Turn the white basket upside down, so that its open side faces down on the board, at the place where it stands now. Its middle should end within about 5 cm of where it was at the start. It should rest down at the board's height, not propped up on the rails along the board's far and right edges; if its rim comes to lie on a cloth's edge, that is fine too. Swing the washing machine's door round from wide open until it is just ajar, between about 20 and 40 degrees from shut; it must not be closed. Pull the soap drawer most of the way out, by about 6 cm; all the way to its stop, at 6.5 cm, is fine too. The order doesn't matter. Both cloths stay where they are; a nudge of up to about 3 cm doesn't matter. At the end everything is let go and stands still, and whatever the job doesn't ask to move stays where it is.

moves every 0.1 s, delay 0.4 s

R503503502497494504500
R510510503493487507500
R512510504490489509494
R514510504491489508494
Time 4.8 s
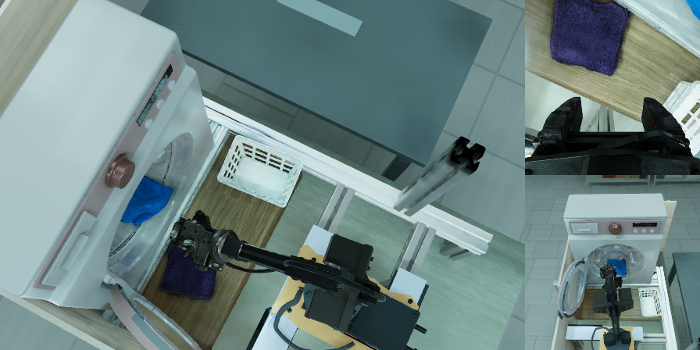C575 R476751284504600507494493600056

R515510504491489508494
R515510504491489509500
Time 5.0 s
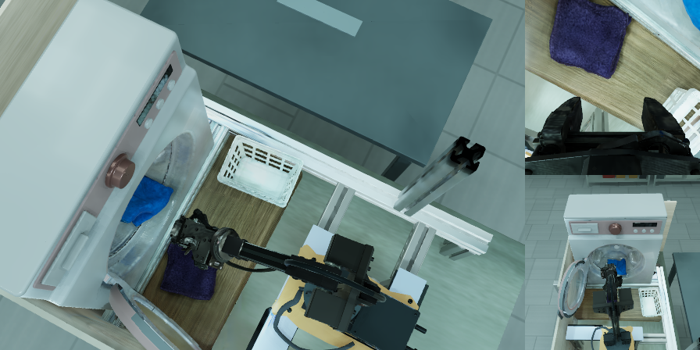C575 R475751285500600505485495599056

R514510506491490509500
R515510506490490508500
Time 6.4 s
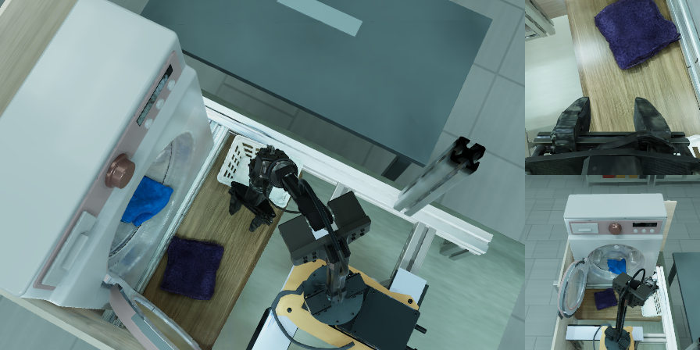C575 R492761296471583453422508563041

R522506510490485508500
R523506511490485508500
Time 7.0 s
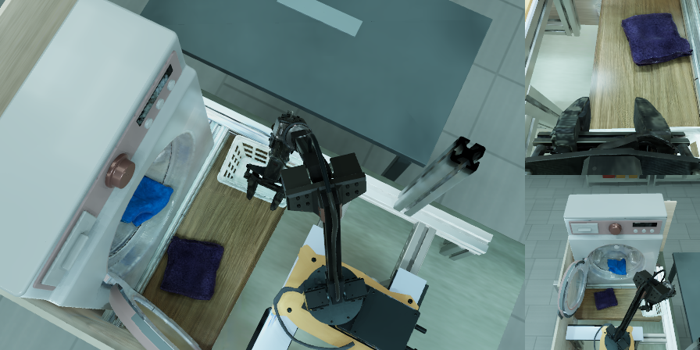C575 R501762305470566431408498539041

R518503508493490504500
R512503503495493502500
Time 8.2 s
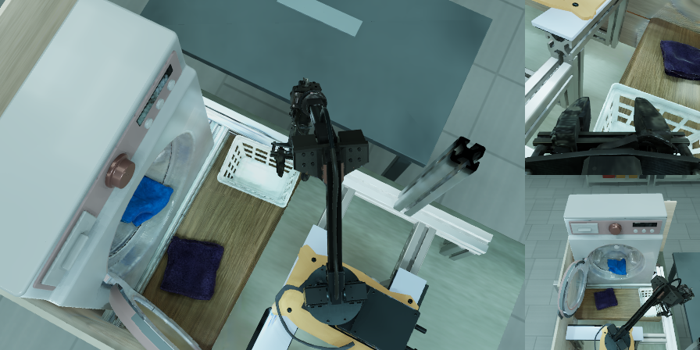C575 R514764316483548414402482509041

R505501496498498499500
R505501496
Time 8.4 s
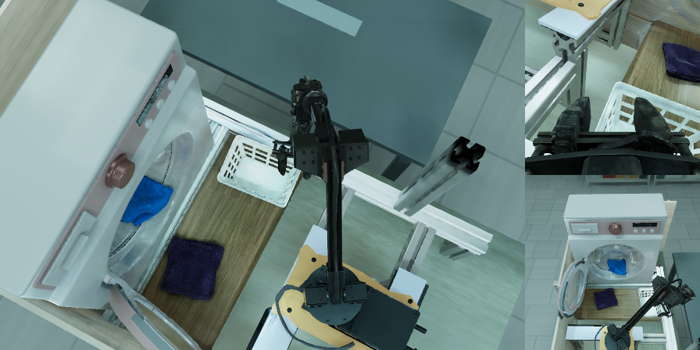C575 R515764317484547413402481508041

R503501497
R502501498
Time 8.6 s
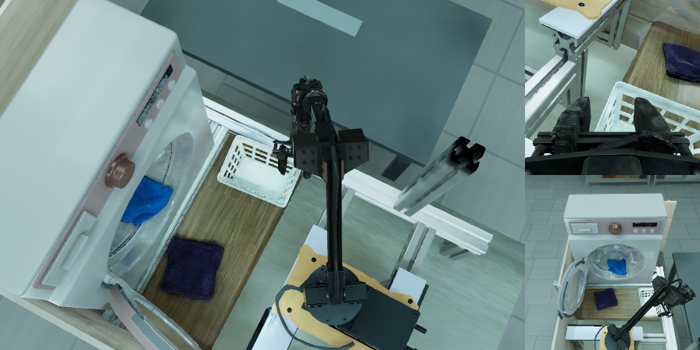C575 R515764317484547413402481507041

R501501498
hold
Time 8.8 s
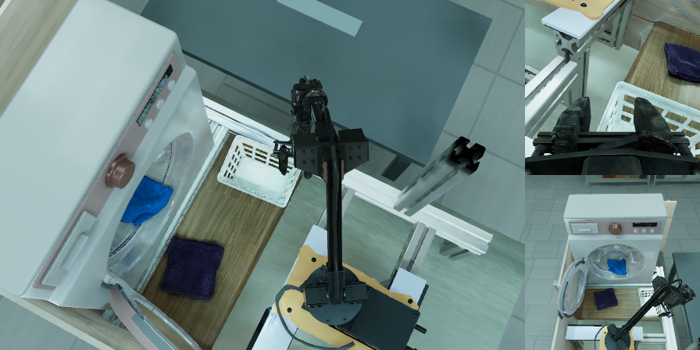C575 R515764317485547413402481507041

hold
R500506500
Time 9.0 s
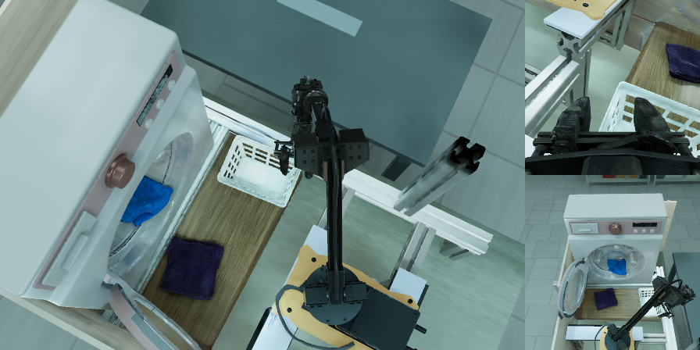C575 R516764317486546413402482506041

R499511500
R498513500
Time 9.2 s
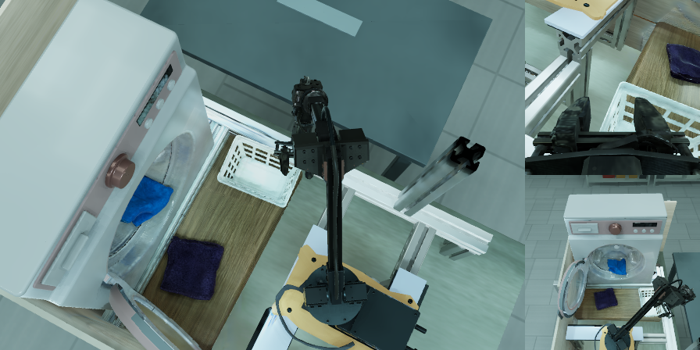C575 R516764317486546412402482506041

R498511500
R497509501
R497509502
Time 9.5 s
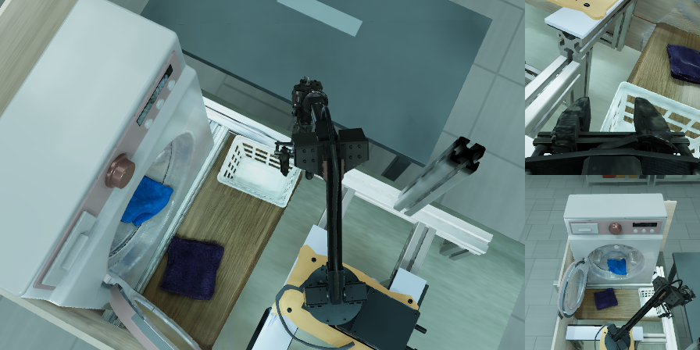C575 R516765316486545412402482506041

R497509503
R497510502
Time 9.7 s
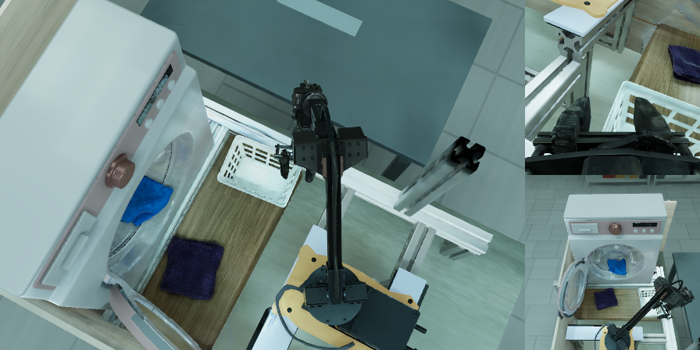C575 R516767316486543411402482507041

R497508501
R497504501501500500460
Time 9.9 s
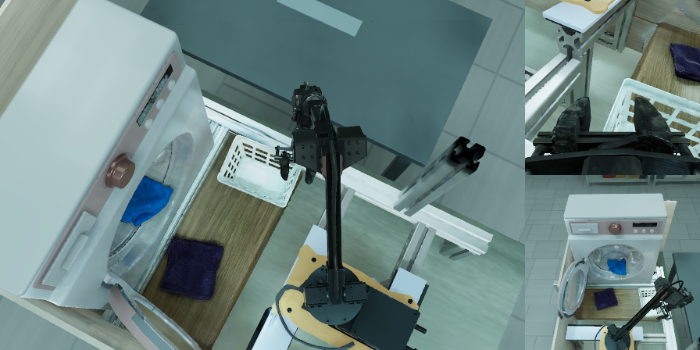C575 R516768315486543411402482507041

R498502502501500500460
R498502502502500500474
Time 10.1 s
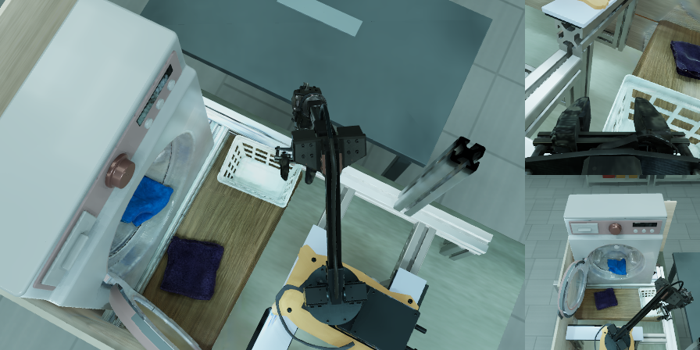C575 R516770316486543411402482507041

R498502501501500500493
R497502501501500500494
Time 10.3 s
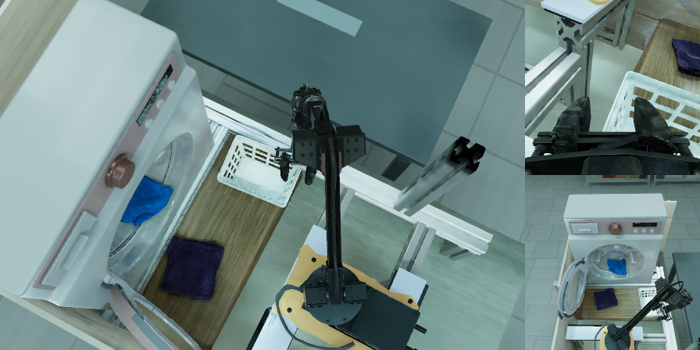C575 R516771316486543411402483507034

R498501501501500500494
R498501501
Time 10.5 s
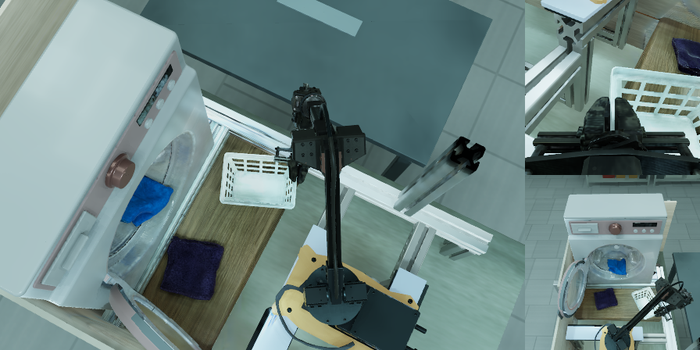C575 R516771316486543411402482507007

R498501501
hold
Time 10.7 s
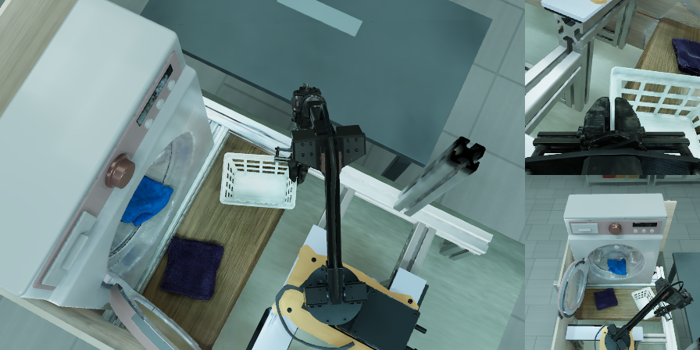C575 R516771316486543411402482507007

R498501501
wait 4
R497492493507502497494
R493484487515503493494
R492481484519503491494
R493480484517503491494
R494481484516503491494
R494481485517503492494
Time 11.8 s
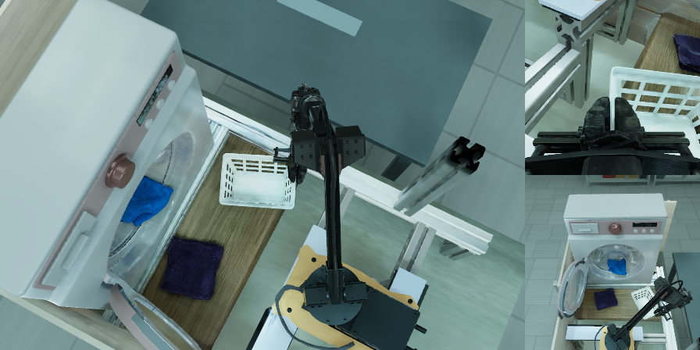C575 R516770315487551415401484506007

R495483485517503492494
R495485486517503492494
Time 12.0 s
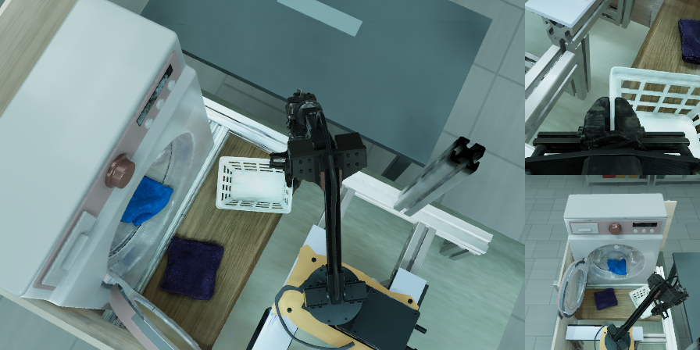C575 R514768312490563423401491506007

R496488487516502492494
R498489488517501492494
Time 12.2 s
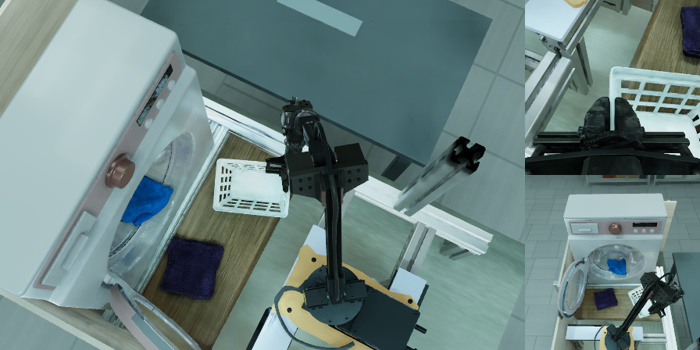C575 R512765310492573432400496508007

R500491488517501491494
R500493489517501491494
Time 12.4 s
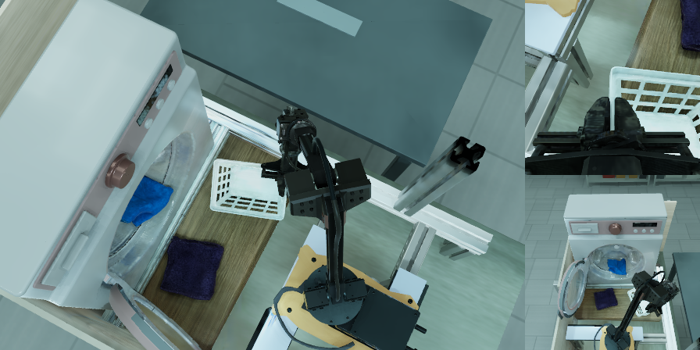C575 R511763308494581442401501512007

R500496490517501491494
R500497491517501491494
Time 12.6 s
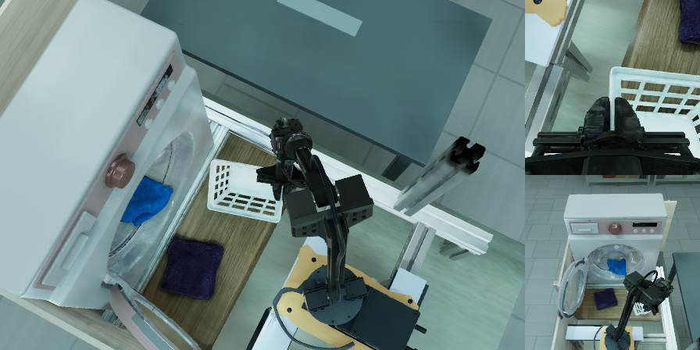C575 R509761306497588453401504515007

R500499491516500490494
R500501493516500490494
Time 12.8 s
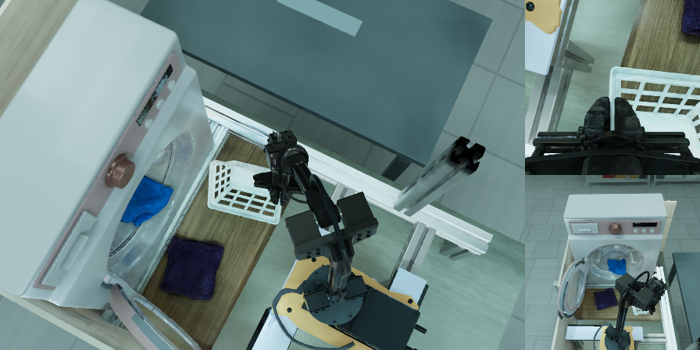C575 R508760304501593464402508519007

R501500494517500491494
R501499493517501491494
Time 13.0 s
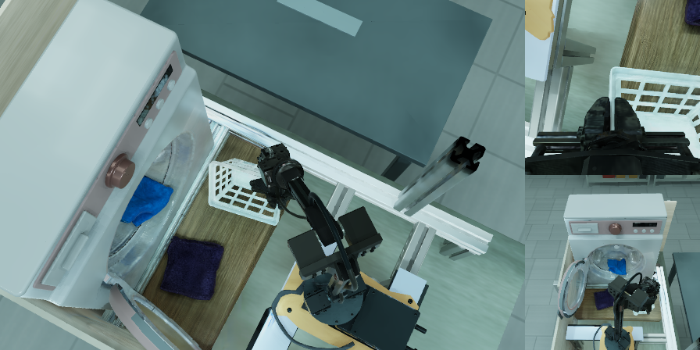C575 R508760303507597476403512523007

R501498495517501490494
R501499495517500490494
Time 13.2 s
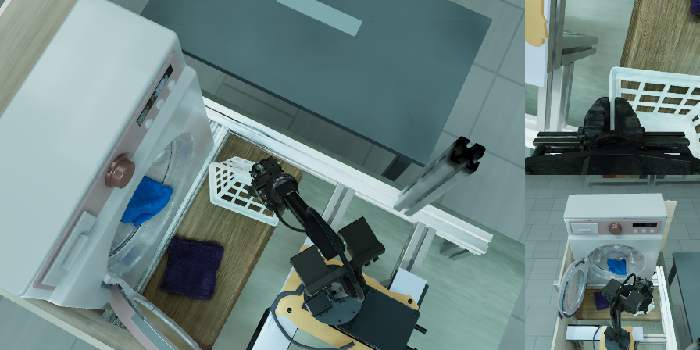C575 R507760302513598488405516527007

R501499497517500490494
R501500498517500490494
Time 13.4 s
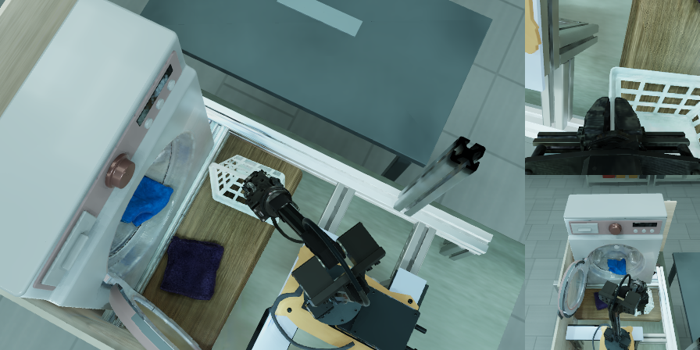C575 R507761301519598500407518531007

R503503498517500489494
R505505497516500488494
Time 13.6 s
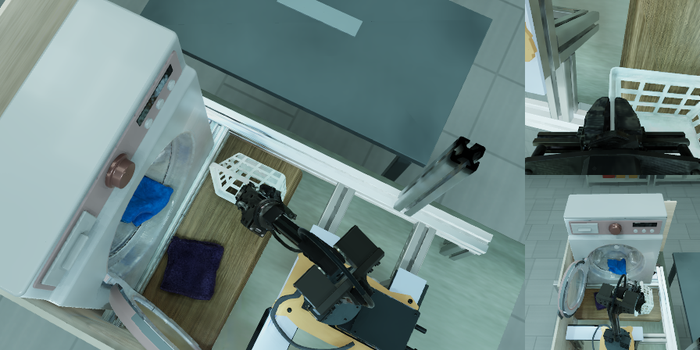C575 R506761300526596511409520537007

R507506498516501487494
R506506500517501487494
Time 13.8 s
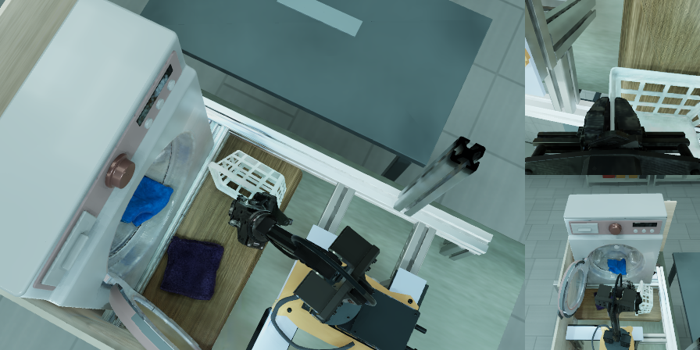C575 R505761300530592523411519541007

R506508501517502486494
R505508503518502487494
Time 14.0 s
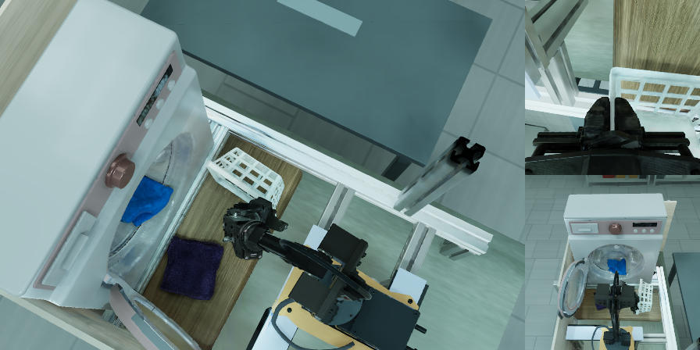C575 R504762300535587534413517546007

R505509505518501487494
R502510506518500488494
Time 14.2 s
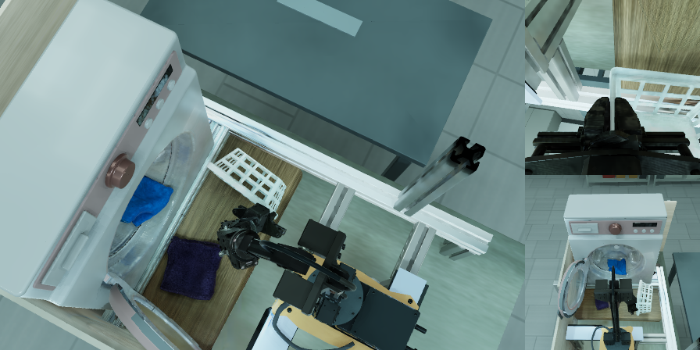C575 R504764299542580542415518550007

R502511506518501489494
R501510506516501490494
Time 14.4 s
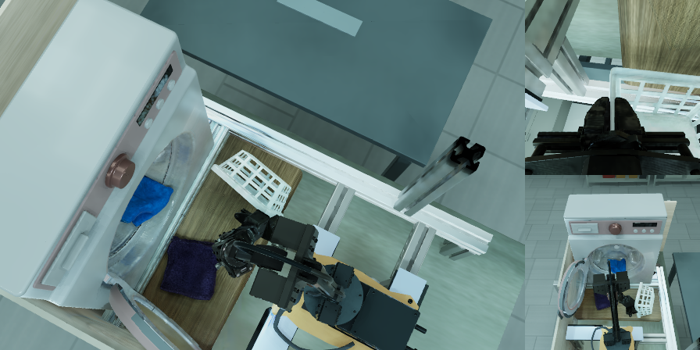C575 R506766299550571549419519555007

R502507505512500492494
R501505505509500494494
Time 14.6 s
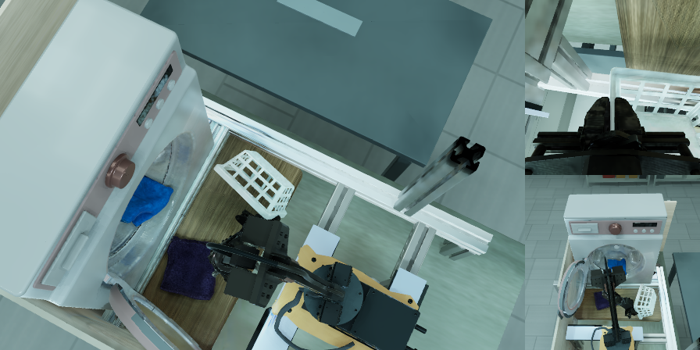C575 R507769299556561556421518559007

R501503505509500494494
R500503505508500495494
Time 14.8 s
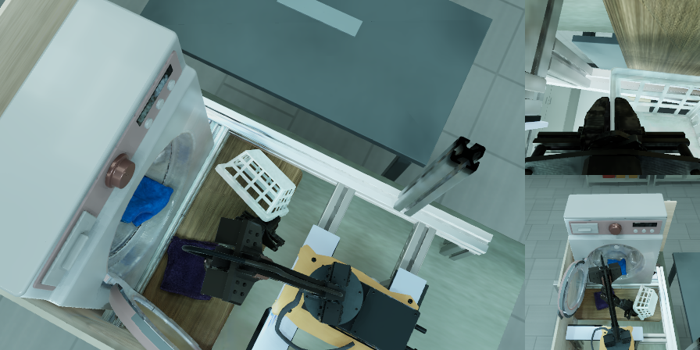C575 R507772300561550561424516563007

R501503505507499495494
R501503505507499495494
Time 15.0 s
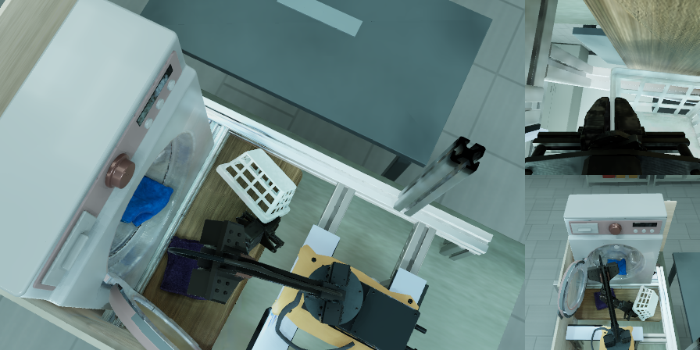C575 R508774300564544563425515565007

R501503504507500495494
R500500504504499496494
